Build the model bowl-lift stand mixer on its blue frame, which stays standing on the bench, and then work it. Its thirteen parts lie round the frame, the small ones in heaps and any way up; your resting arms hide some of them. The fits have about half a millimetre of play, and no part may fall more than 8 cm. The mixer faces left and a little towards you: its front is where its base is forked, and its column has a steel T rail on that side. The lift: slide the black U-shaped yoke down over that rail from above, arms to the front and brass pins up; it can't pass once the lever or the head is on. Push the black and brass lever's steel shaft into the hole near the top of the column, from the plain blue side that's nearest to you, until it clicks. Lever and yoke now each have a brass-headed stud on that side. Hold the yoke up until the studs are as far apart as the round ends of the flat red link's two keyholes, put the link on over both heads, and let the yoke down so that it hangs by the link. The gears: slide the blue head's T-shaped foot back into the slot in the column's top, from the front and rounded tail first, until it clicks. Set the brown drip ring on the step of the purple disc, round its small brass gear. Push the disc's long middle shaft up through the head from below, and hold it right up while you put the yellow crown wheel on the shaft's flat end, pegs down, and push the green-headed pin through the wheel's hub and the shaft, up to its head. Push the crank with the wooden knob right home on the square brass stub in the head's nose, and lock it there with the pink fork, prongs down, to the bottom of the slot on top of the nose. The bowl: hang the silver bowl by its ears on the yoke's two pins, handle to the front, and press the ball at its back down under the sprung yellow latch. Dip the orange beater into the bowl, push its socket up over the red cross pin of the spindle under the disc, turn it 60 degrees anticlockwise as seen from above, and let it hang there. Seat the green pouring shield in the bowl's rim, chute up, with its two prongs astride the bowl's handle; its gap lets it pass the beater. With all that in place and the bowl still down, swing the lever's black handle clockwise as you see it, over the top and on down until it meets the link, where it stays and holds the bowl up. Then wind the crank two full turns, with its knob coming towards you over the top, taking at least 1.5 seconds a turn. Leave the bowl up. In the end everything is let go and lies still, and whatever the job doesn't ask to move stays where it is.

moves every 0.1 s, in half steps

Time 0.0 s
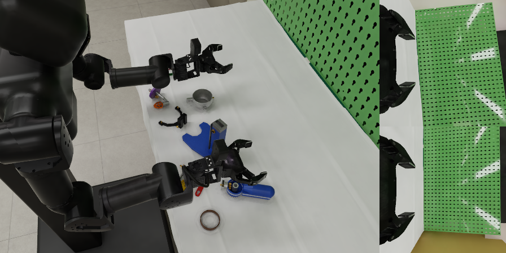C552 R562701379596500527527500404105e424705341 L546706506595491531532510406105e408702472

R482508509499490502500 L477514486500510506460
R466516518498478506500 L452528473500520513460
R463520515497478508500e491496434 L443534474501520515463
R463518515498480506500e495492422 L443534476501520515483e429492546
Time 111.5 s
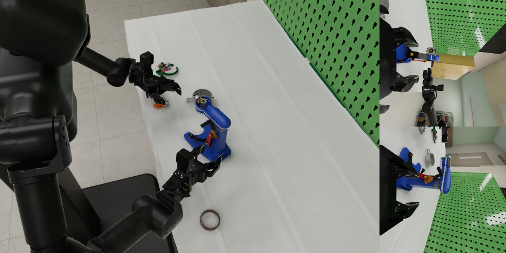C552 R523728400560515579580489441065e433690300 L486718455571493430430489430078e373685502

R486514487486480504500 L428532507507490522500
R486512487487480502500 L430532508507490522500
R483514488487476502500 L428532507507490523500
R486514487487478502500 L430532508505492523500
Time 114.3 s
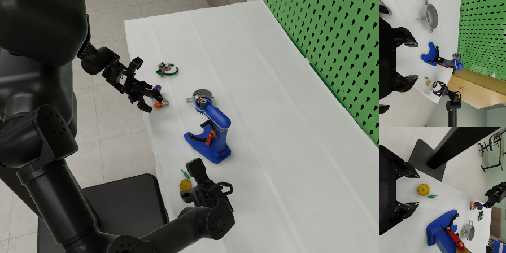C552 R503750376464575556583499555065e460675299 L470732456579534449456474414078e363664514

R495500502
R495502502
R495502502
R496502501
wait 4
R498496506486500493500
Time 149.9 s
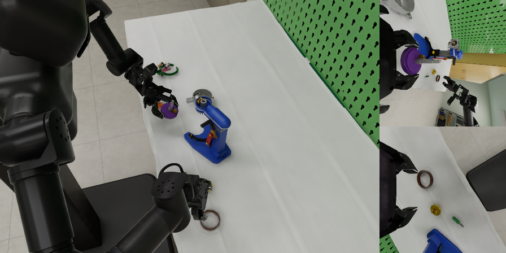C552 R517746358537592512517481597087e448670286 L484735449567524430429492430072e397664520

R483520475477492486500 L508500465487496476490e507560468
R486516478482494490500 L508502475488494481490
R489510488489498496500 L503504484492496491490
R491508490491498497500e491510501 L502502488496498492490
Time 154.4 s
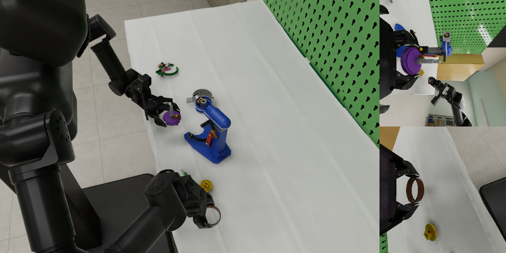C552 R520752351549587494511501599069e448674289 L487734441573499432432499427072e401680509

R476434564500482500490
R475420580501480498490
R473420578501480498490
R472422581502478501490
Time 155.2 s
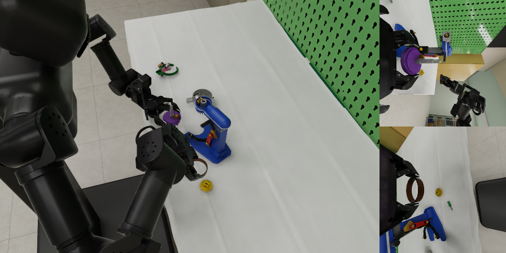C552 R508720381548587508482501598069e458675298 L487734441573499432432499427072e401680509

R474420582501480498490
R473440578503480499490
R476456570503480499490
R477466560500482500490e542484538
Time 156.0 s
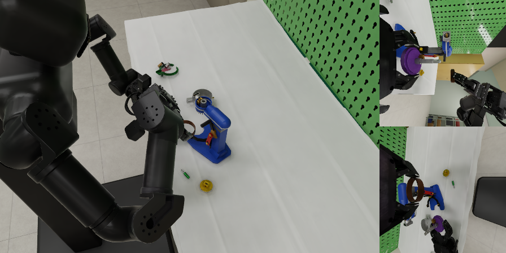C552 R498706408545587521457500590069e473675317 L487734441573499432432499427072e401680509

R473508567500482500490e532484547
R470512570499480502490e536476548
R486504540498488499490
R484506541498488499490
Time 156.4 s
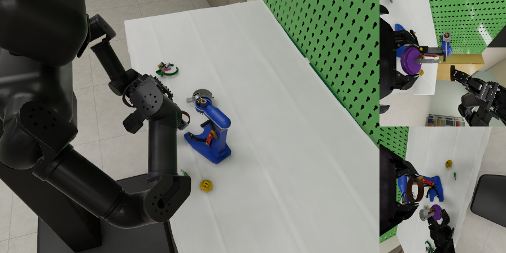C552 R494707420542587525448500585069e478672326 L487734441573499432432499427072e401680509

R477510555497484501490
R470512570499482502490e523482556
R483508545500490500490e522476533
R486510540498488499490
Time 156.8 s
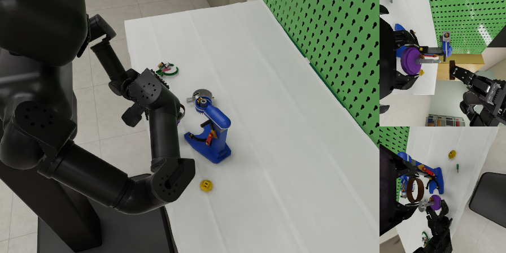C552 R490709430539587529439500579069e481670335 L487734441573499432432499427072e401680509

R479516556498484499490
R477514555498484499490
R479524548500486500490
R484534541500490500490
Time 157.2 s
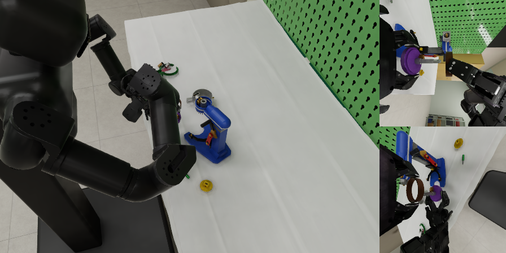C552 R486712440536587533432500573069e482670343 L487734441573499432432499427072e401680509

R488528523497494501490e506490521
R490532509e504492508
R499534502
R497538501
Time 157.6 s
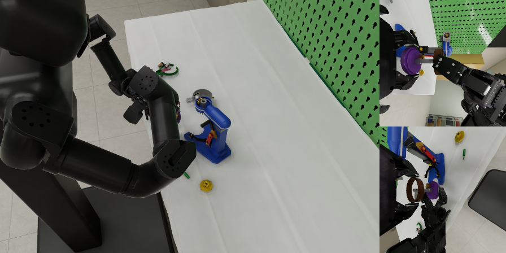C552 R485719444535587534430501571069e482670345 L487734441573499432432499427072e401680509

R496524501
R496520501
R496520501
R494524498
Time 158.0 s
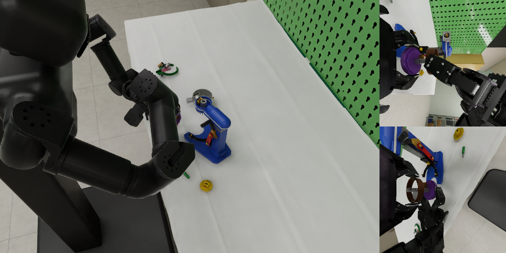C552 R485722444535587534430501571069e482671345 L487734441573499432432499427072e401680509

R496522499
R497520497
R497520497
R497520497
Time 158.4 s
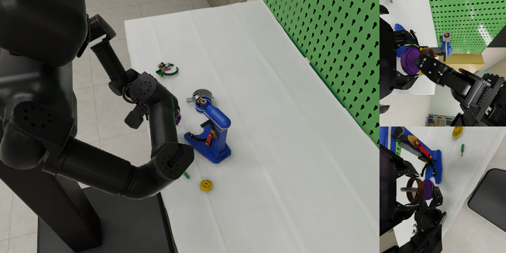C552 R485725444535587534430501571069e481672345 L487734441573499432432499427072e401680509

R499514497
R498508499
R498506499
R496504499
R496504499
R496504499
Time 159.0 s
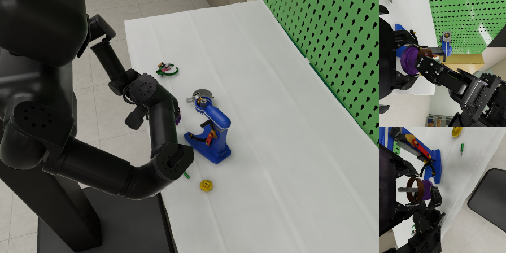C552 R485726444535588533430501571069e481672345 L487734441573499432432499427072e401680509

R498504499
hold
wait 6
R500506500500498500490
R500512500501496498490
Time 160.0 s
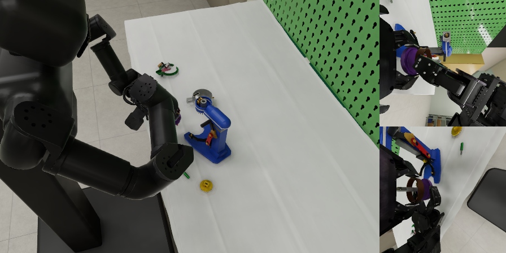C552 R484727444535587534429500571069e481672345 L487734441573499432432499427072e401680509

R503510499
R503512497
R503512499
R501510498499498497490
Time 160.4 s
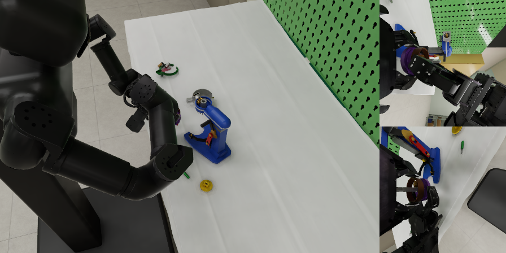C552 R485729444535587534429501570069e480673345 L487734441573499432432499427072e401680509

R501506498
hold
hold
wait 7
R500500500499502502490
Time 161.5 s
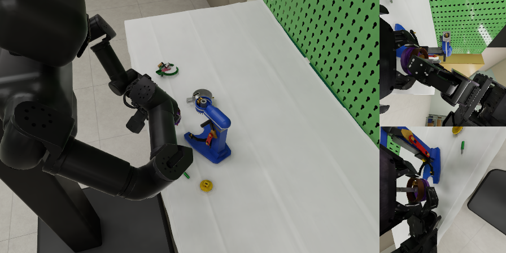C552 R485730444535587534428502570069e480673345 L487734441573499432432499427072e401680509

R500502500
R502504501
R502508501
R502512501
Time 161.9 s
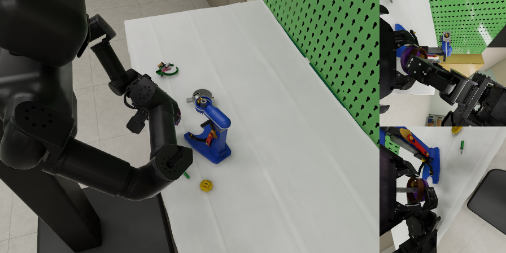C552 R485731444535587534429502570069e480673345 L487734441573499432432499427072e401680509

R500510500
R498504499
hold
hold
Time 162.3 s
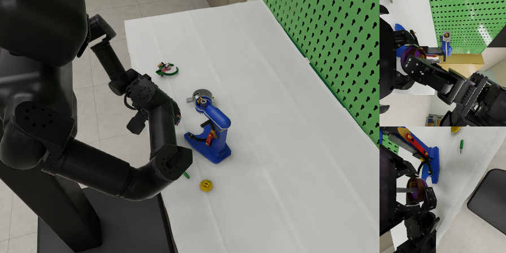C552 R485732443535587534429502570069e480674345 L487734441573499432432499427072e401680509

R499500502502500501518
R499500502502500501518
R500502500500500500514
R500500500
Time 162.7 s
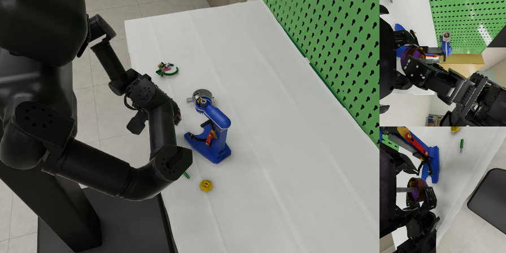C552 R485732444535587534429501570086e480674345 L487734441573499432432499427072e401680509

hold
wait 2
R494484494
R486466487
R479442480
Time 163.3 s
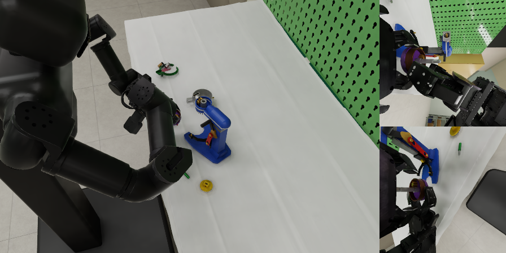C552 R482728441535588534429502570086e480673343 L487734441573499432432499427072e401680509

R477426475
R488450485
R499482497
R503498499
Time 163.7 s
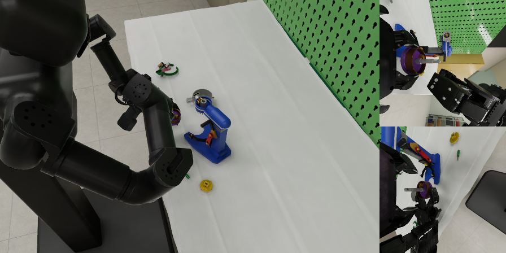C552 R480720439535587534429501570086e481672341 L487734441573499432432499427072e401680509

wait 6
R518492479509502503500 L525508515
R535486455519502506500 L549516530500498500490
R544488441521502507500 L563516539
R542490440521502507500 L562514534501496498490
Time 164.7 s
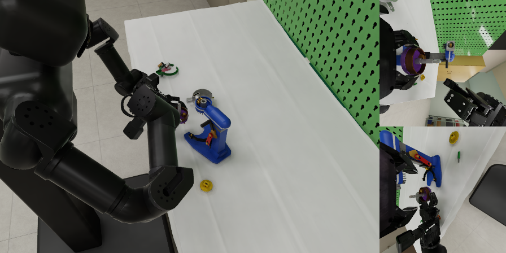C552 R486717431531583546429488570086e480669325 L496737446574499433433498426072e405683505

R542488440521502507500 L562514530
R540490440521502507500 L557512526
R540490440521502505500 L550506513
R542490438521502507500 L544502500
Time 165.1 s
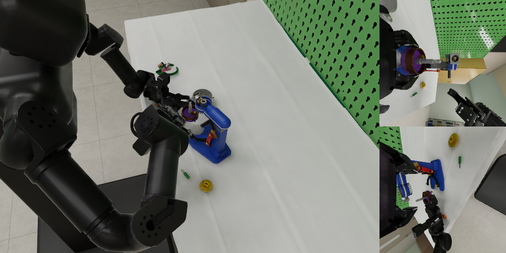C552 R495714420527576559430473566086e474664305 L506740450574499433433498426072e411686500

R540490440519502506500 L540502495500498500490
R542490440519504506500 L534500486
R540490440521502507500 L527496476
R544492439521504507500 L526494473
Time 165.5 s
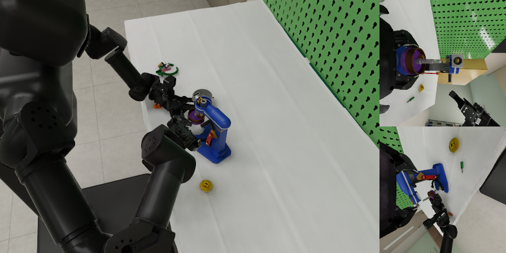C552 R503711409524566571432459561086e467657292 L512740447575499434434498425072e415688497

R541494442517504506500 L523496476
R534496450515502505500 L520496479
R527498458513502505500 L517496482
R522500465509502505500 L515496486
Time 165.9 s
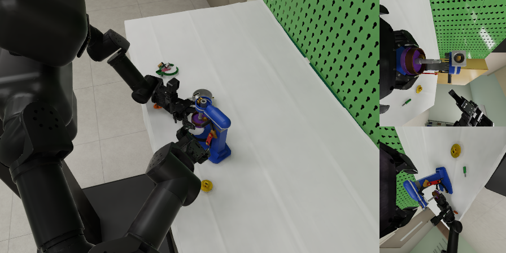C552 R509709400523558578434450556086e461652285 L515740442575499434434498425072e417689494

R517500474507502504500 L512498489
R513500481506502502500 L509498492
R506502489 L508494494
R501504496 L508488494
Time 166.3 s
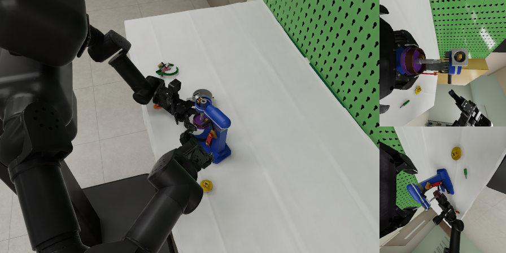C552 R511708397523556580435448555086e460651283 L517740441575499434434498425072e418688494

L506484494
L506484496
L506484496
L505486498
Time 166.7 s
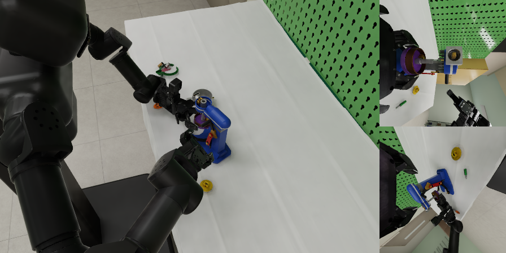C552 R511709397523556580435448555086e460651283 L518737439575499434434498425072e418687495

L504492499
L502496501
Le491504501
Le492504499
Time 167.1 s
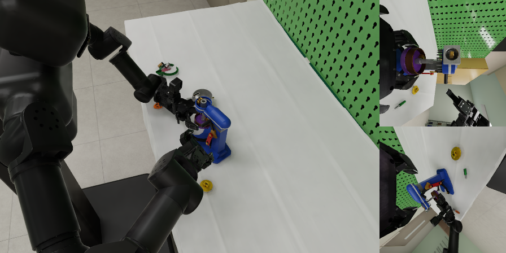C552 R511709397523556580435447555086e460651283 L518736439575499434434499425072e418687496

L501498504
hold
hold
hold
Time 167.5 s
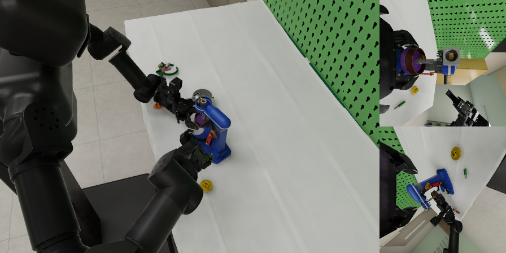C552 R511709397523556580435447555086e460651283 L518736440575499434434498425072e417687496

hold
hold
hold
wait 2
L498502499502502501490
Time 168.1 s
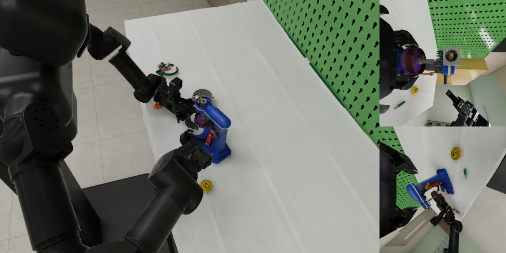C552 R511709397523556580435447555086e460651283 L518736439575499434434498425072e417687496

L498504499
hold
hold
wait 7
L498498499501502498490
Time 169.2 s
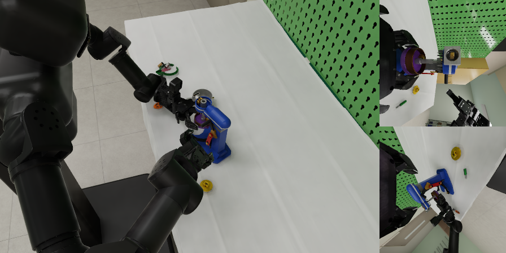C552 R511709397523556580435447555086e460651283 L518737439574500433433499426072e417687496

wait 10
L499498502
hold
L499496502
L500496500
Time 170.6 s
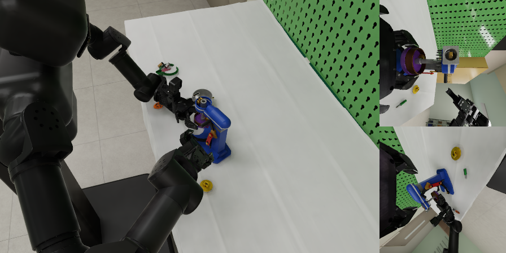C552 R511709397523556580435447555086e460651283 L517736439574499433433500426072e417687496

L500492500
L499490502
L501488503
L501488503
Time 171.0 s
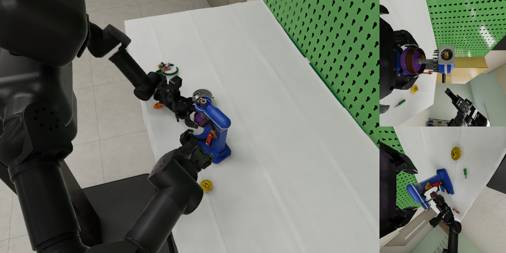C552 R511709397523556580435447555086e460651283 L517734439574499433433500426072e417686498

L501492503
hold
hold
hold
L500492500
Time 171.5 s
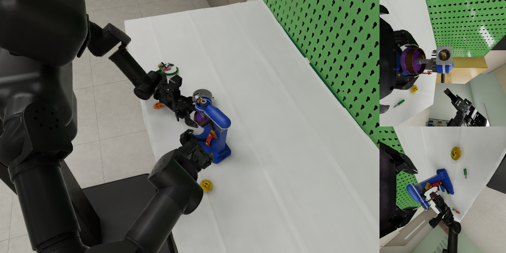C552 R511709397523556580435447555086e460651283 L518733440574499433433500426072e417685499

L500484500
L500480500
L499482502
L499480502
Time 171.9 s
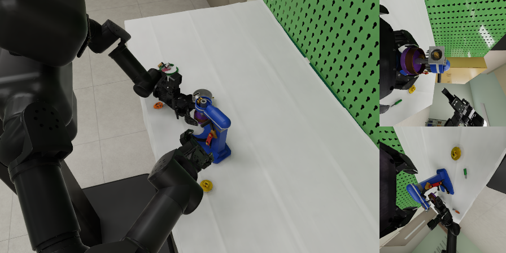C552 R511709397523556580435447555086e460651283 L517730440574499433433499426072e416683501

L501480503
L502488501
L500496500
hold
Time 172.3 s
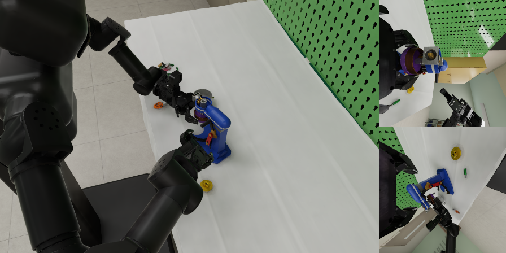C552 R511709397523556580435447555086e460651283 L518728440574499433433500426072e416682503

hold
L500492500
L500484500
L500480500
L500480500
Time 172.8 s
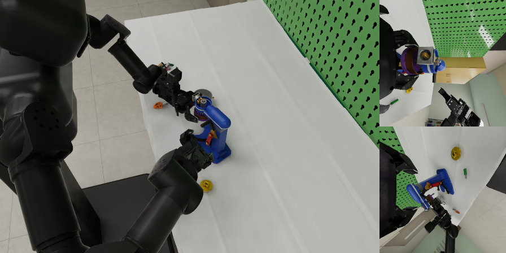C552 R511709397523556580435447555086e460651283 L517725440574500433433499426072e415680505

L500482500
L502482501
L500484500
L500484500
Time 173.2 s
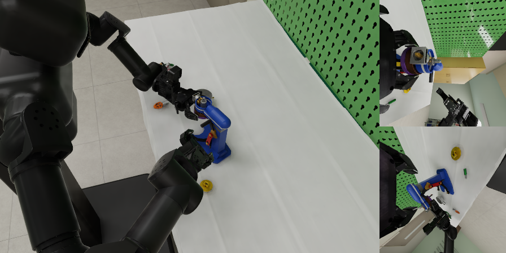C552 R511709397523556580435447555086e460651283 L517722440574500433433499426072e415678507

L500492500
hold
hold
hold
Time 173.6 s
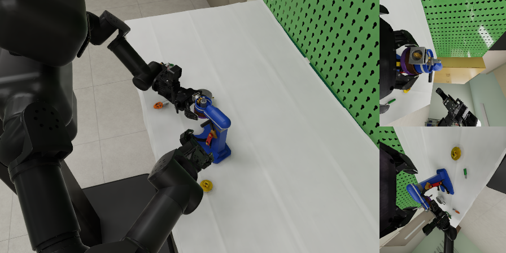C552 R511709397523556580435447555086e460651283 L517722440574500433433499426072e415678507

R502510494498510512480
R506522489498522525480
R506526487497524528486
R506528487497524528500
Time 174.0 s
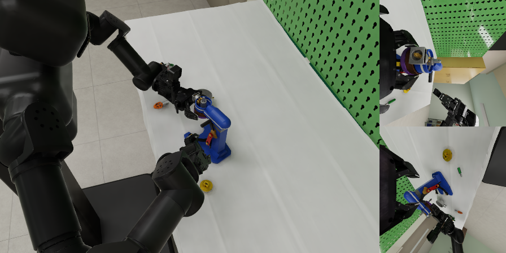C552 R512713395524561575454439564066e460652284 L517721440574500433433499426072e415678507

R506528487497524527500
R506528487497526527500
R505528487497526528500
R504528489497524528500
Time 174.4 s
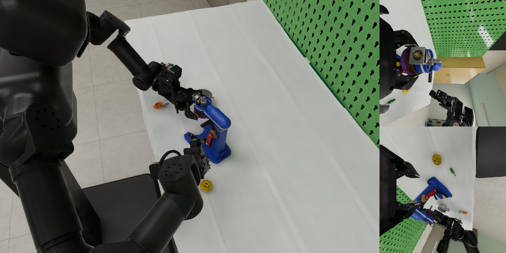C552 R513718392524568569479434572066e460654285 L517721440574500433433500426072e415678507

R506528487495524528500
R506528487495524528500
R506526489497526527500
R504528489497526528500
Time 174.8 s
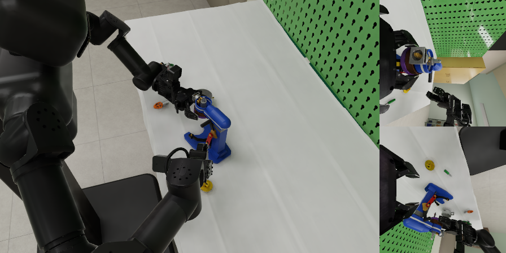C552 R515723390522575563507435575066e461657286 L517721440574500433433500426072e415678507

R502528488497524528500
R506528487497524527500
R506528487497526528500
R505528487495526528500
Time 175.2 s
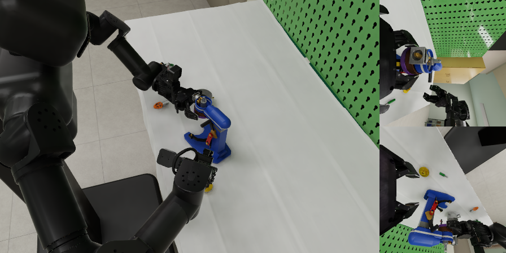C552 R516729387516580557534441573066e461659288 L517721440574500433433500426072e415678507

R506526487495524526500
R506526487497524527500
R508526488497526528500
R506526489497526528500
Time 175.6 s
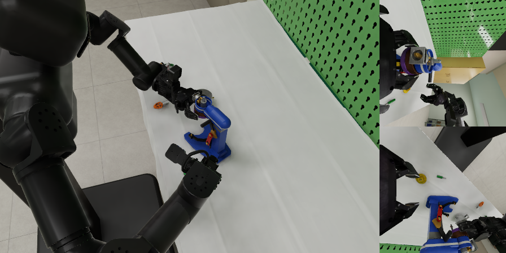C552 R517735385509585552558453567066e462662290 L517721440574500433433500426072e415678507

R508524490497526527500
R506524487497524527500
R506524487497524528500
R508524488495526528500e500524517
